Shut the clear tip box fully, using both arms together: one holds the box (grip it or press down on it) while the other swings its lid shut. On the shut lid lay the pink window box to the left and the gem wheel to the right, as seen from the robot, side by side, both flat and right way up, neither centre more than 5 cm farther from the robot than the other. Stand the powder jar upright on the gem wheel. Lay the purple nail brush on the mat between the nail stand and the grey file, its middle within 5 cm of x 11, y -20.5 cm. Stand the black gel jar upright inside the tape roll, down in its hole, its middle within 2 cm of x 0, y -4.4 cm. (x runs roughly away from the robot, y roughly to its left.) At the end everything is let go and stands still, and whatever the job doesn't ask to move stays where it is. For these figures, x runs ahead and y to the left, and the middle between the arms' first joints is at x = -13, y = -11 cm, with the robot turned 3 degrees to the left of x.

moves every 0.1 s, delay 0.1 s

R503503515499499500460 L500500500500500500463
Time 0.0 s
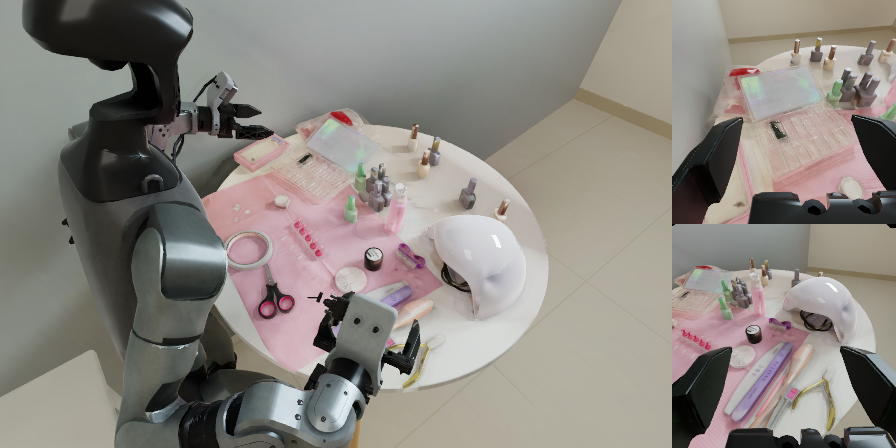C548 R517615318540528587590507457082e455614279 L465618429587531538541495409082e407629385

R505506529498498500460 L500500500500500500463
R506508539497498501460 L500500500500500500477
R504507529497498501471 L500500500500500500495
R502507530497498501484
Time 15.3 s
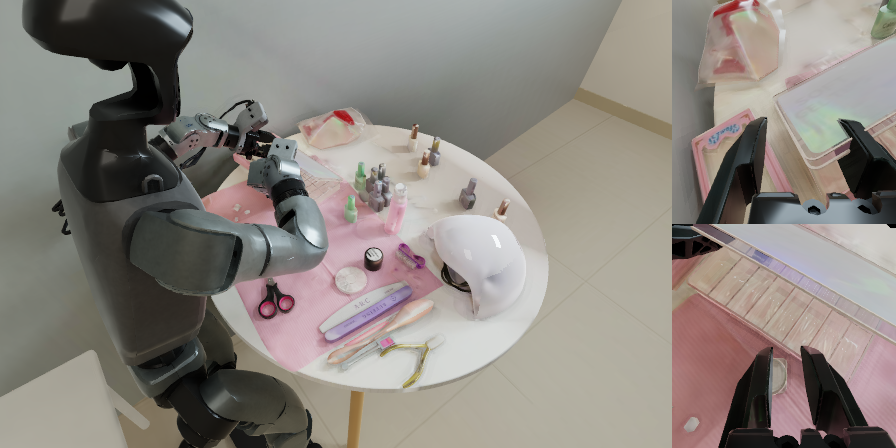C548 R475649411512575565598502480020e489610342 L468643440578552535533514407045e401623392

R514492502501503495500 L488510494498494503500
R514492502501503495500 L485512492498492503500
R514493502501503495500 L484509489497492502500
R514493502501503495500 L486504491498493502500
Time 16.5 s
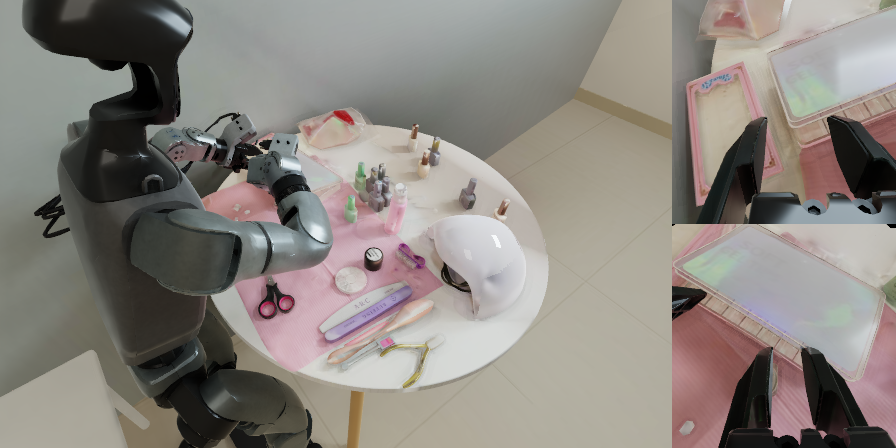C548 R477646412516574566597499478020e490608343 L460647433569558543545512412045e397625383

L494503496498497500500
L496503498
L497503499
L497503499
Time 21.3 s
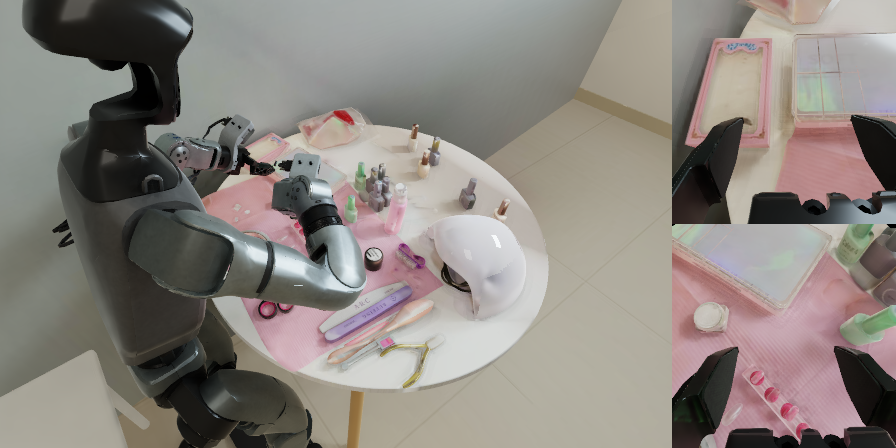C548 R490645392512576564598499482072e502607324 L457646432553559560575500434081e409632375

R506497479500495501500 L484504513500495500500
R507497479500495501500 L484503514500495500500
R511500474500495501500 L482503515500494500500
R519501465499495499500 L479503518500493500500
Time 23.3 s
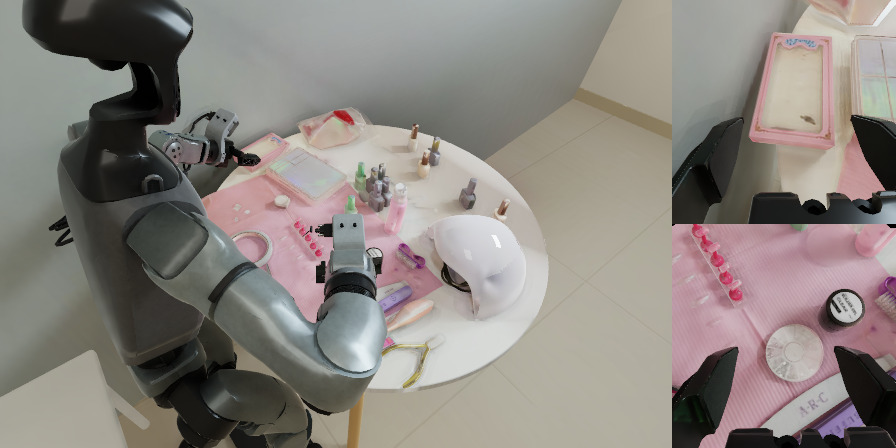C548 R506646356498579562600501502072e502588289 L447647441547558566582500443081e406631376

R507501495
R506501496
R505502496
R505502496
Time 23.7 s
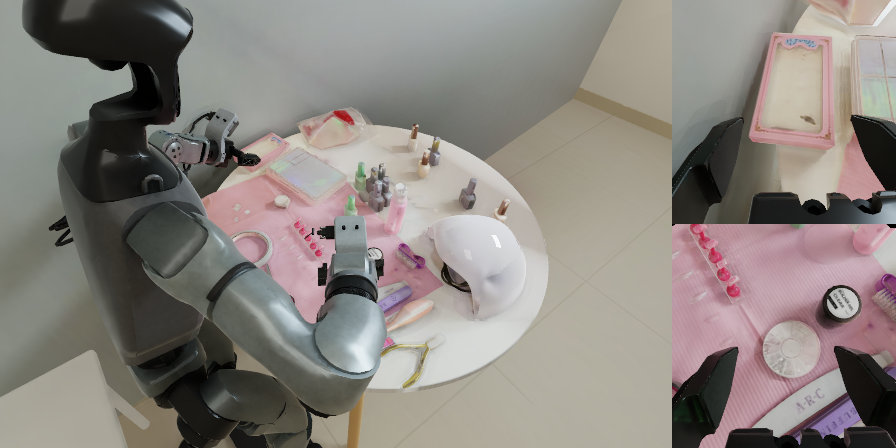C548 R506646355498579562600501502072e502587288 L447647441547558566582500443081e406631376

R505502496
R505501497
R503501498
R502501498
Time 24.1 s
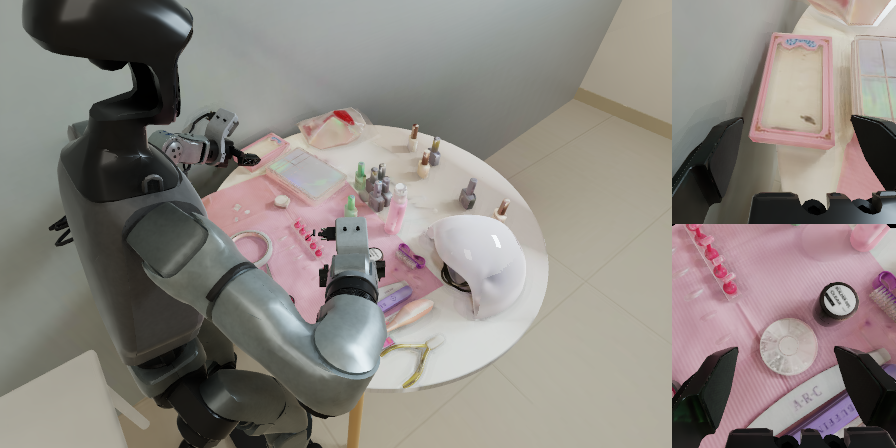C548 R507647355499579562600500501072e501587288 L447647441547558566582500443081e406631376

R502501499
hold
hold
hold
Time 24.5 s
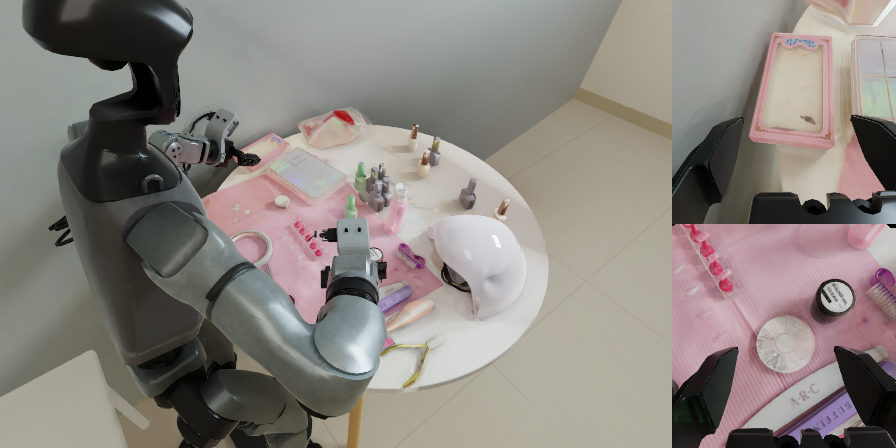C548 R508647354500579561600500501072e501587288 L447647441547559566582500443081e406631376

hold
R499507503 L502505502500502500500
R500513506 L503508503500504500500
R501516505 L505510504500505500500
R502514503 L505508503500504500500
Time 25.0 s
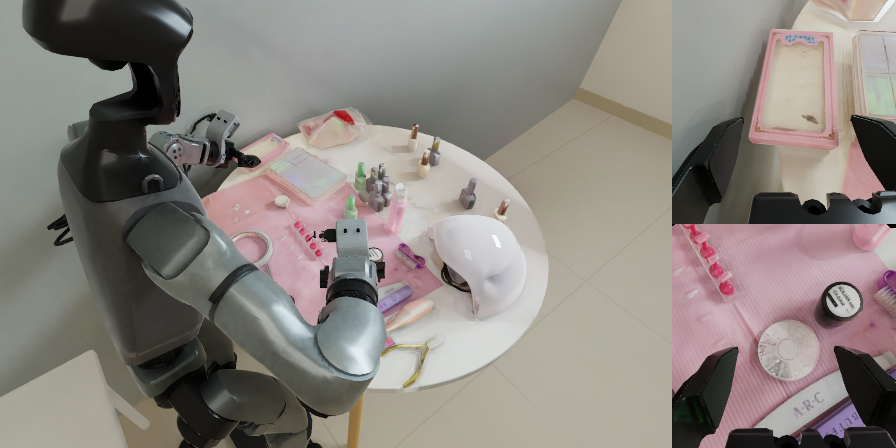C548 R507649356499578562600501501072e502589289 L448649442548559565580499440081e405631376

R501512501 L504507503500503500500
R501510501 L503506502
R501509500 L501506501
R500508500 L501505500
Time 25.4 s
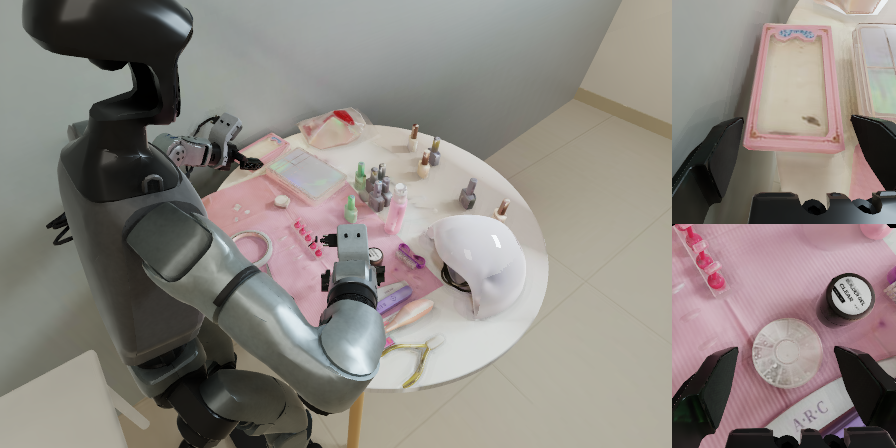C548 R508654357499579561600500501072e502593290 L449652442551559563578499438081e404630377

R499508500 L501506500
R498508500 L502506500
R498506500 L501505499
R498504499 L501502499
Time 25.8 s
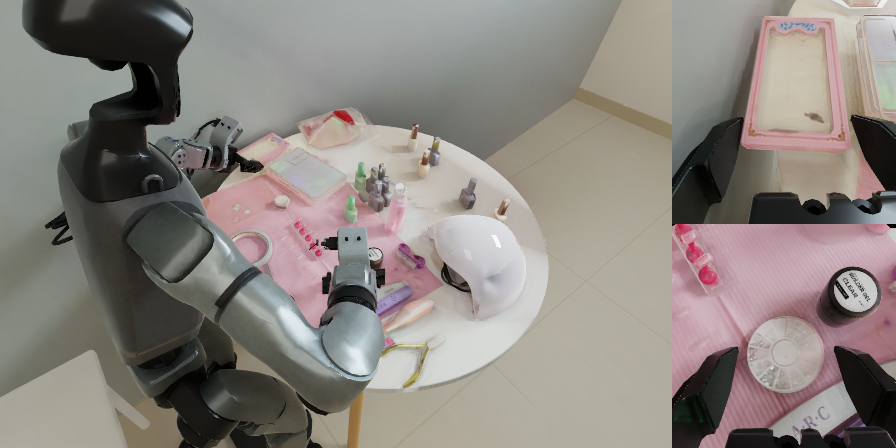C548 R508656357500579561600499501072e502594291 L449654443550559563578499438081e404630376

R498502499
R498502499
R498502499
R498502500
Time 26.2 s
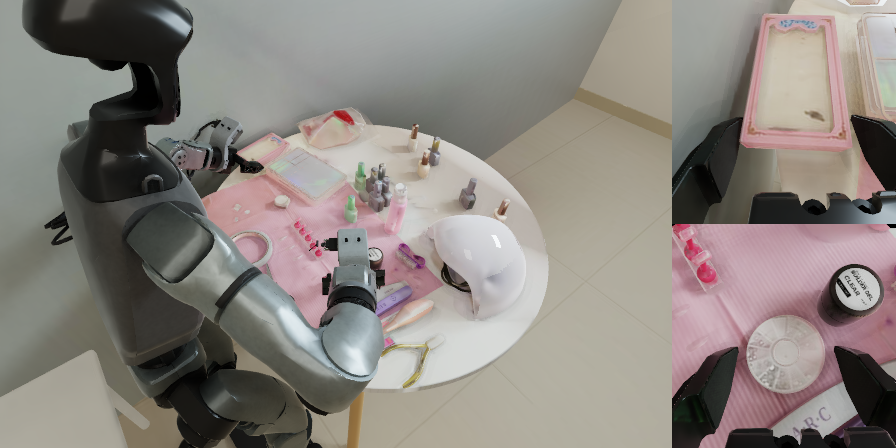C548 R508656357500579561600499501072e502595291 L449654442550559563578499438081e404630376

R499501500
R499501499
R499501499
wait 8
R500501499499500500494 L501500499500503500494
R500501499499500500494 L502500498500505500494
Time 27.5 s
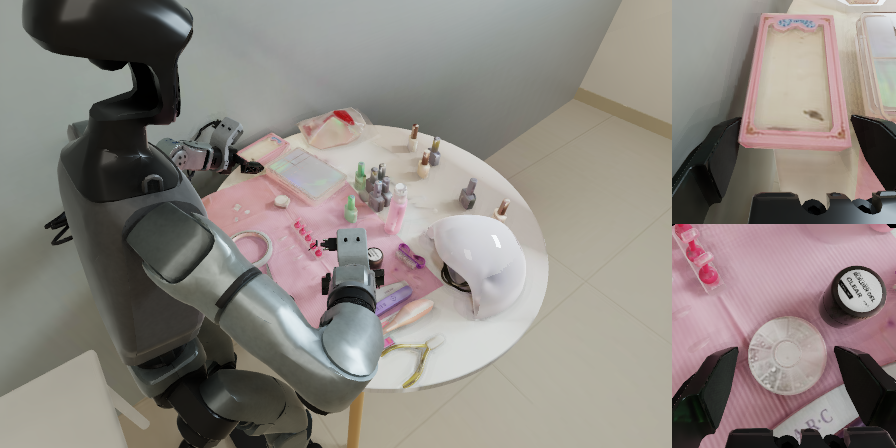C548 R508656357499579562600500502071e502594291 L449654442551559563578499437080e404630376

R500490499499500500488 L502489497501505500488
R502479499500500500488 L502478496500504499488
R501470502501500500488 L511472491500503499488
R500464508504500500489 L519472487500503499490
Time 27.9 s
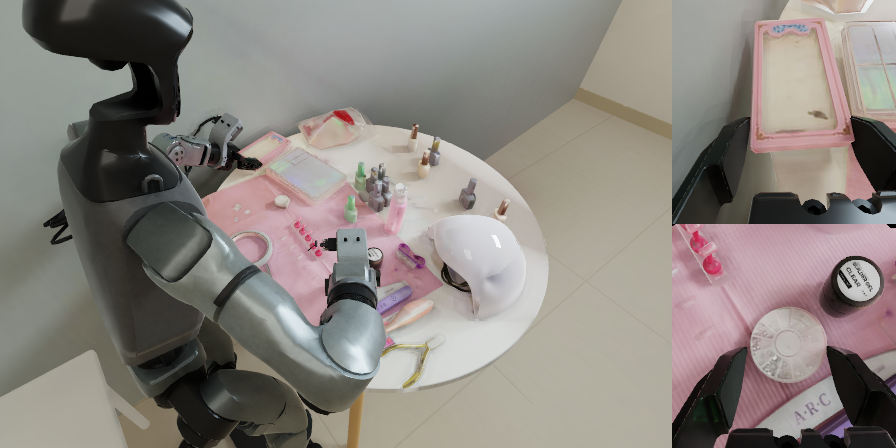C548 R508654355499581558600500502059e502592290 L450650441554558560574500433070e404630378

R492471520503501500494 L528484481500503500494
R487478531503502500494 L532495477499503501494
R485485533503502501494 L530501480499503501494
R487491531501503500504 L526503484500502502504
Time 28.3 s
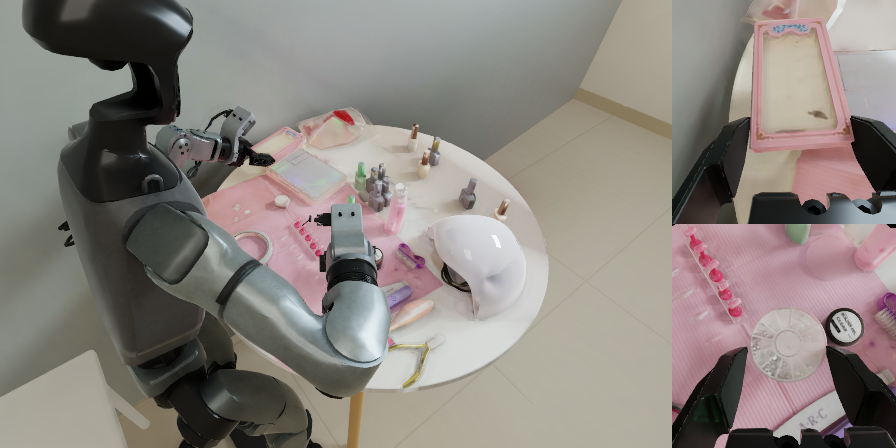C548 R505645362500580560600500501058e504591294 L460644435557558558572498431070e410631379

R488492535501503500500 L523505486500502502500
R488493537501503500500 L524506486
R491496536500504500500 L515508491
R492496537501504500500 L507508496
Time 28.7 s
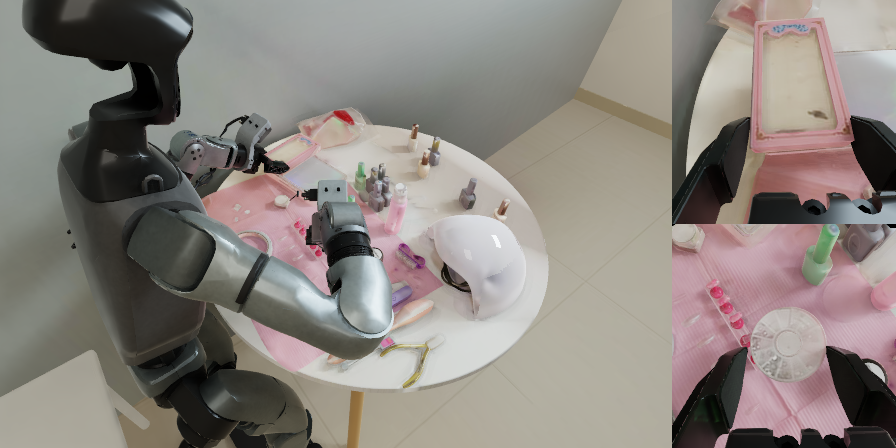C548 R498643376501580560600500498058e507597307 L469646430558559557571499429070e415632377

R493496535501504500500 L502507499
R497496524501504500500 L501506500
R498496521501503500500 L501504499
R499495521502503500500 L501503499
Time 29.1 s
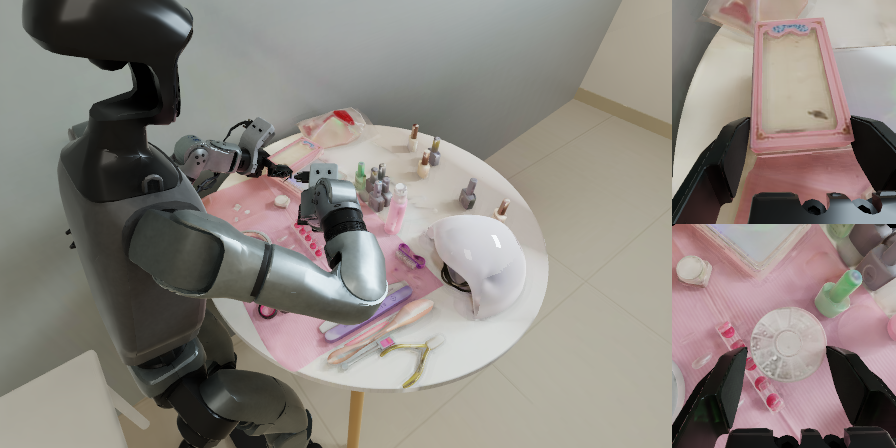C548 R496644384503581559600500495058e506600318 L469647430558558558571500430070e415632376

R497494523502502500500 L500503499
R499494520502502500500 L500503499
R499493517 L500503499
R499493515503502500500 L500503499
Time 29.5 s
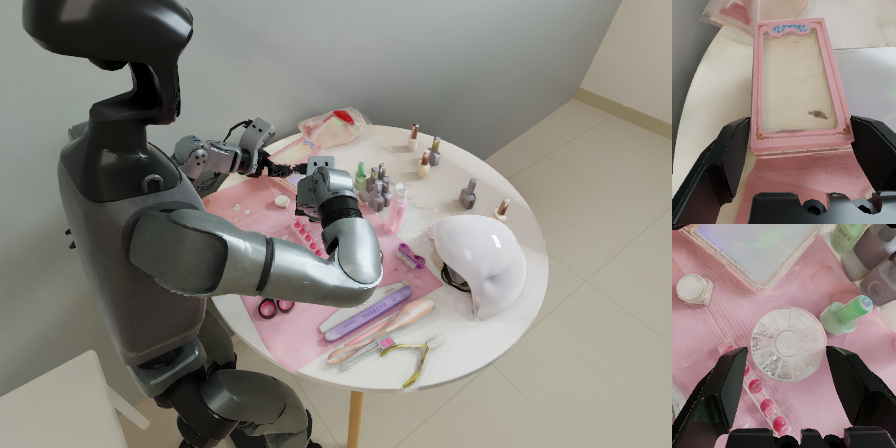C548 R495644390504581559600500494058e505601323 L470647430558557558571500430070e415632376

R499493514503501500500 L500503498
R499493514503501500500 L499503498
R499492514503501500500 L499502499e496499503
R499492514503501500500 L499502499e496499503
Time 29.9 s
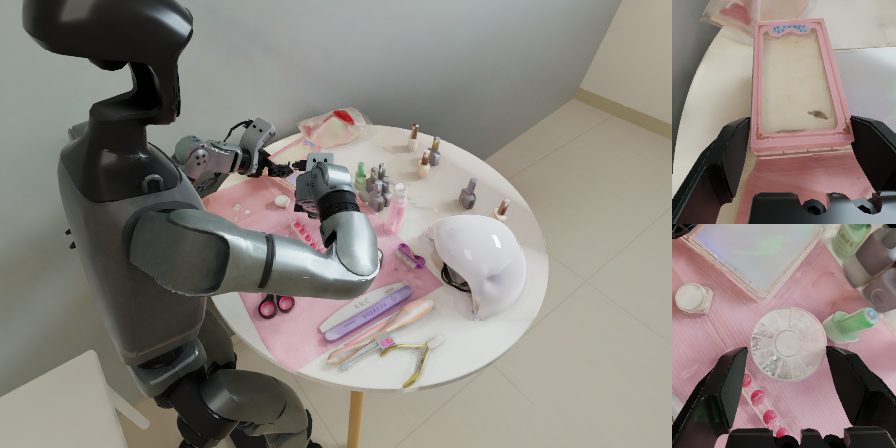C548 R494645392504581558600500493058e505601326 L470647430557558558571500430070e415632376

R500492512504501500500 L500502498
R500492510504501500500 L500502498
R500491509504501500500 L499502498
R500491508503500500500 L499502499
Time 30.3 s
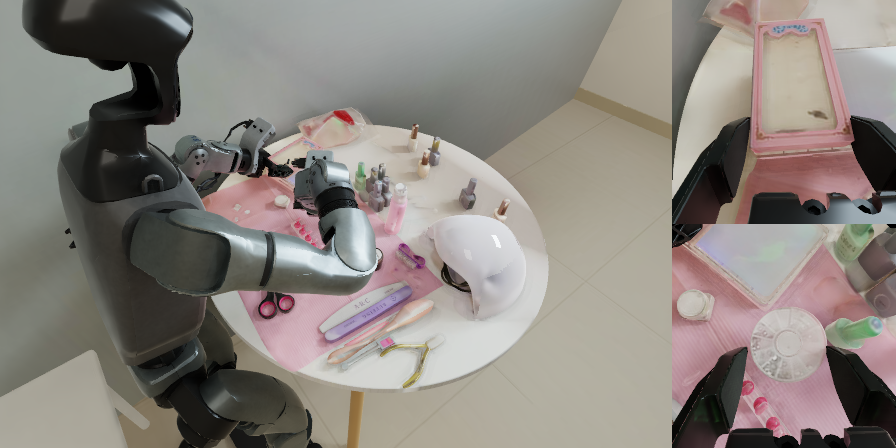C548 R494645393504581558600500492058e504601327 L470647430557558558571500430070e414632377

R500491507503500500500
R499492507504500500500
R499494506503500501500
R499494505
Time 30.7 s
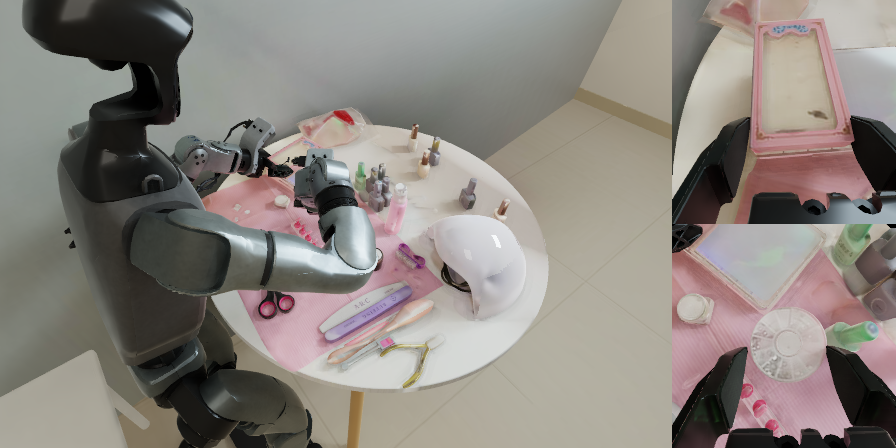C548 R494644394505580559600500492058e504601328 L470647430557557558571500430070e414632377

R501497502
hold
hold
hold
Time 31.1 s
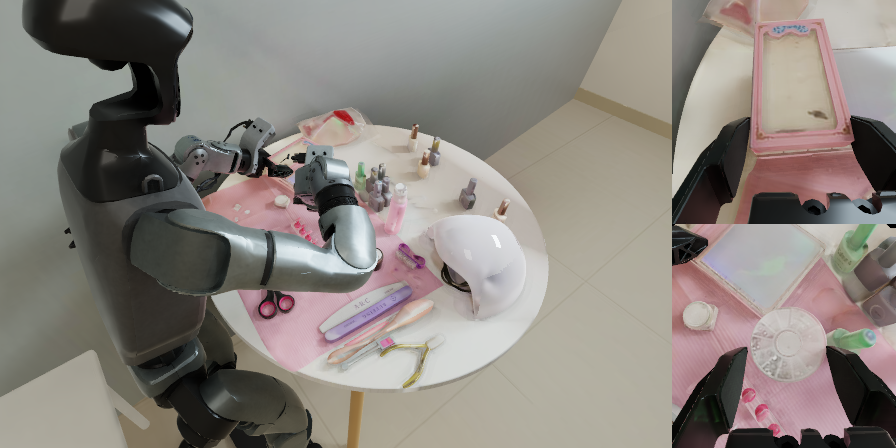C548 R494643395504580560600501492058e504600329 L470647430557558558571500430070e414632377

R498500515500502499500 L500501500499501500514
R495500529 L500501500499501500512
R495502535500503499500 L502494503502500498508
R502506534499505499500 L502487504505499496500
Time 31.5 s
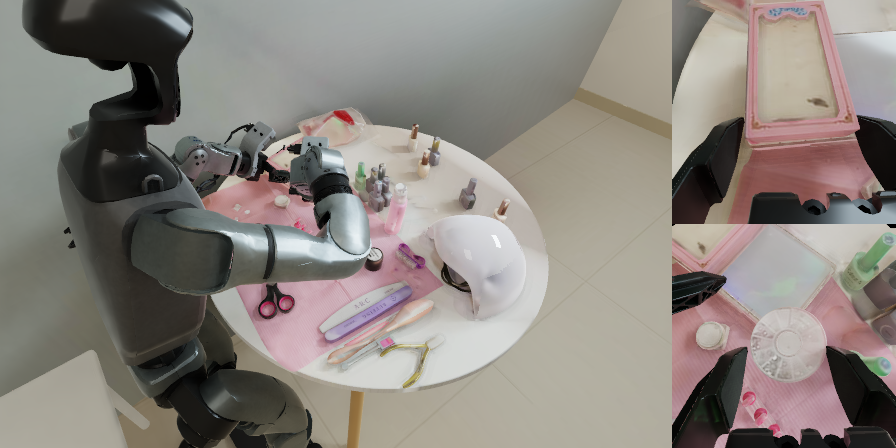C548 R491641402504579561600501492058e502600335 L469649429557561555570499429080e414632377

R503508536499505499500 L502480504507499494500
R504508534499504499500 L502478503507500493500
R509514529499504498500 L500477506507503493500
R512519524499504498500 L497478509507506493500
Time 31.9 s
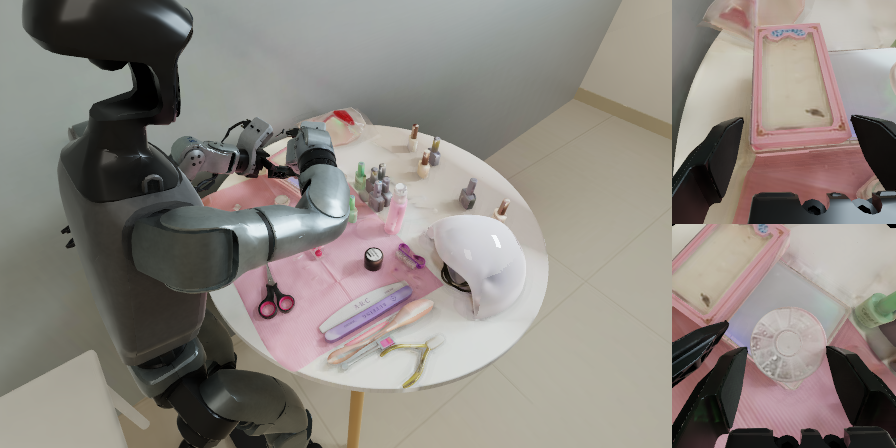C548 R489643415505579561599502489058e495597346 L469645429560555558570500429081e412632376

R512516515499503497500 L497482508505505494500
R511513505499502497500 L496484510504508494500
R508510500499501497500 L494486512503510495500
R503509500 L492488514503510496500
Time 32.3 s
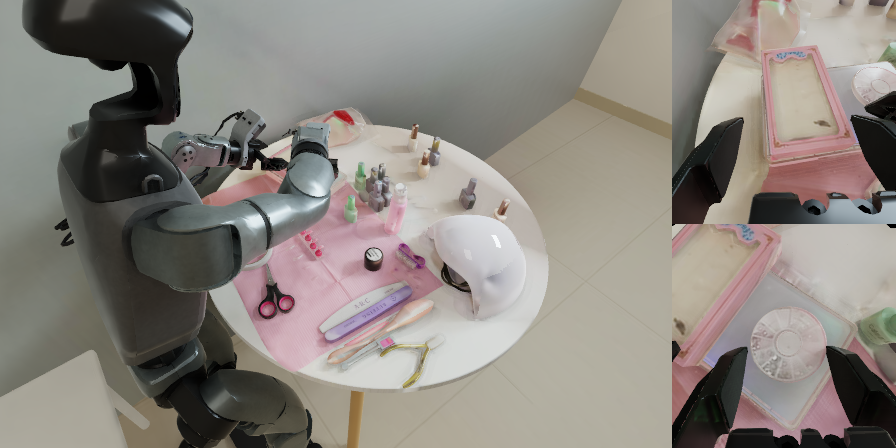C548 R491648421507579561599502485058e489596352 L467641432567549555563500423081e408631379

R503507499 L496491509502506496500
R503505498 L496491509502505496500
R502504498 L496492509502505497500
R501503498 L495492510502504497500
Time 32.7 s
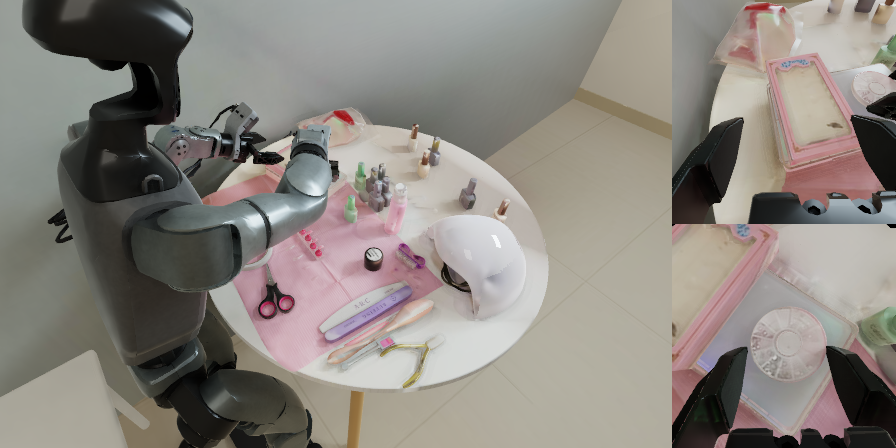C548 R492649421508579560599502485058e488596352 L465639435574546549556499417081e403628382

R501503499 L495493508502504497500
R501503499 L495492508502504497500
R501503498 L495492509503504498500
R501502498 L496492509502503498500
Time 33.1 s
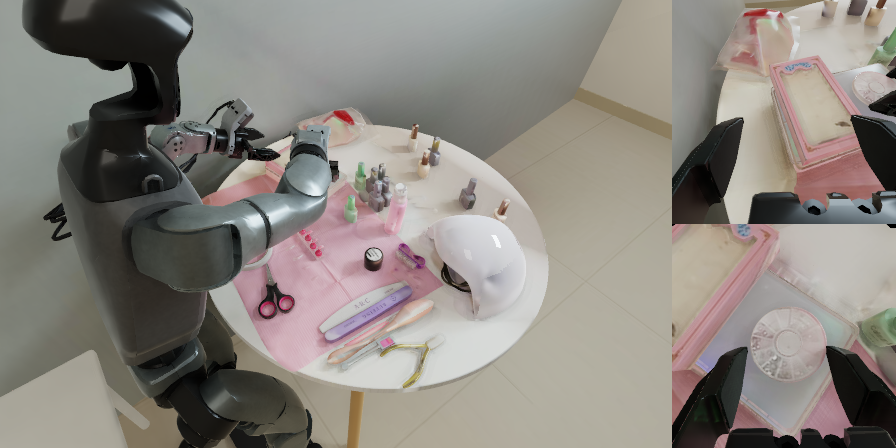C548 R492649421508579561599501485058e488596352 L464638437577544545551498414081e401627384

R500502498 L497493507502502498500
R501502498 L498494505
R500502498 L499494504
R501502498 L498495504
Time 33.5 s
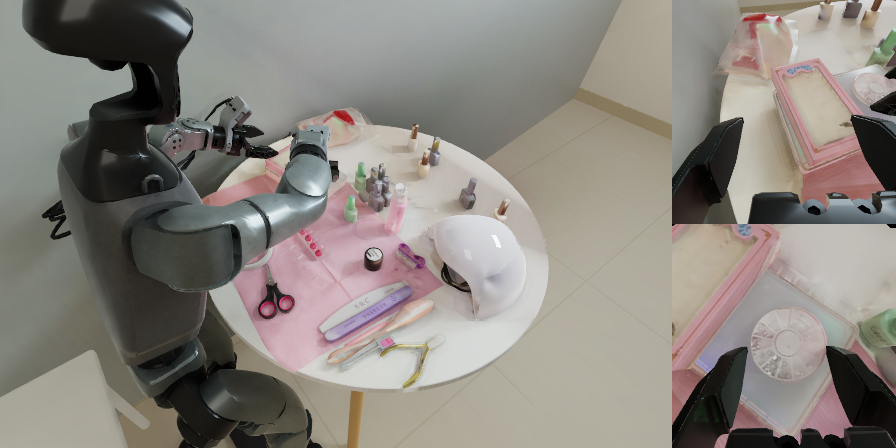C548 R492649421508579561599500486058e488596352 L463637437579543543548498412081e399626385

R501502498 L498495504
R500501499 L498495504
R500501499 L499496503
L500498502
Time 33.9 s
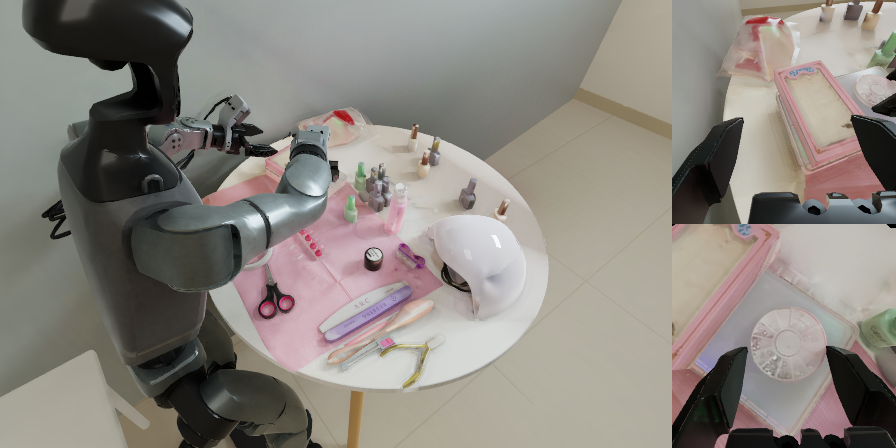C548 R492649421509579561599500486058e488596352 L463636438579543544549499413081e399626385

hold
hold
hold
hold
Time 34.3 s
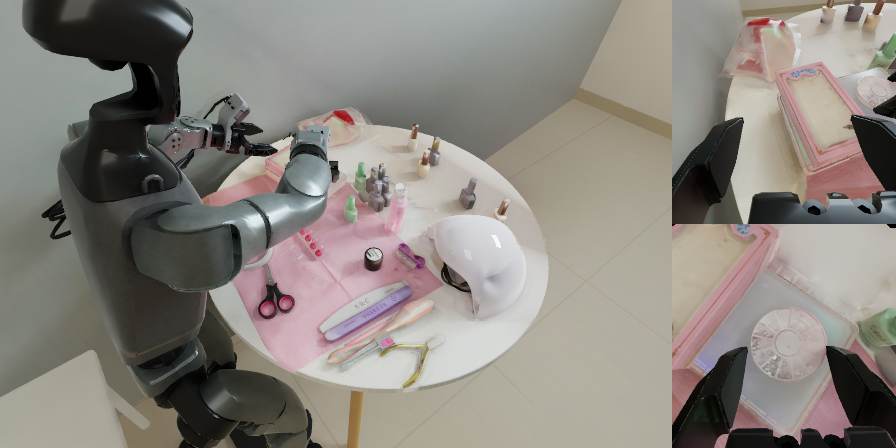C548 R492649421509579561599500486058e488596352 L463636439579542544549499413081e399626385

hold
R500500500500500500515
R500500500500500500515
R499499502501500500510
R498499502
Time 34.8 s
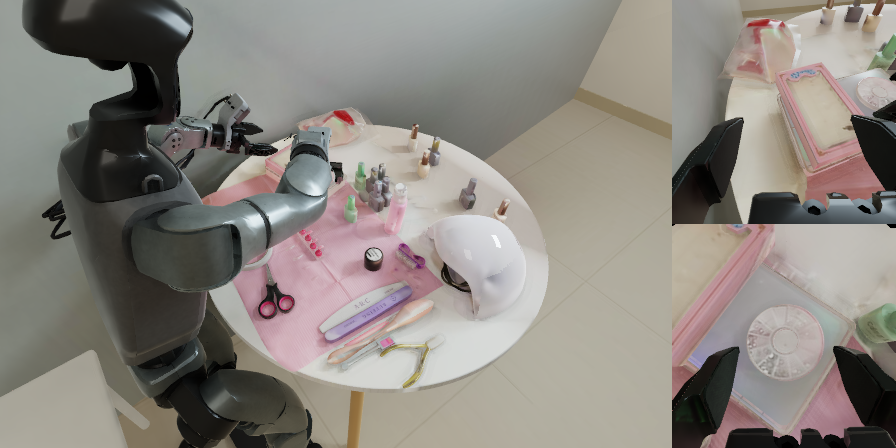C548 R492650420509580560599499485072e488596352 L463636439579542544549499413081e399626385

R498499502
R498499501
R498499501
R497489499501499501500
